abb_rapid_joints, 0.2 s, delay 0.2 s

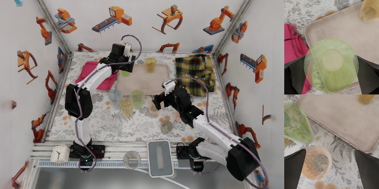R joints 32 61 33 5 -5 -2, 287 -110 154, 73 56 -39, 61 -79 -1, 95. L joints -24 115 100 -27 -4 0, 504 104 156, 71 -23 -67, -33 -94 -2, 84. Camera -137 -6 946, 48 0 -88, 1 -100 0
T_ROB_R: MoveAbsJ [32.4,61.2,32.8,5.4,-5.4,-1.8], vmax, fine, tool0;
T_ROB_R: g_MoveTo 94.8;
T_ROB_L: MoveAbsJ [-23.7,115.0,99.9,-26.5,-4.3,-0.2], vmax, fine, tool0;
T_ROB_L: g_MoveTo 84.0;

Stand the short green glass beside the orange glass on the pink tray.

T_ROB_R: MoveAbsJ [36.6,53.5,27.0,4.4,-3.4,-1.1], vmax, fine, tool0;
T_ROB_R: g_MoveTo 95.4;
T_ROB_L: MoveAbsJ [-20.6,123.4,106.4,-20.2,-1.9,0.8], vmax, fine, tool0;
T_ROB_L: g_MoveTo 42.8;
